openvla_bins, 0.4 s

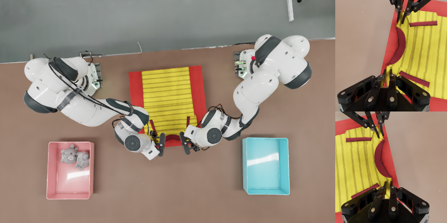R -70 178 1399, 24 11 97, -10 99 -9, 12. L 126 163 1401, -23 16 96, -30 -95 9, 11. Camera 1519, 0 -9 -100

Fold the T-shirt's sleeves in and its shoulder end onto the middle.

129 129 129 128 128 128 0 129 128 128 128 128 128 0
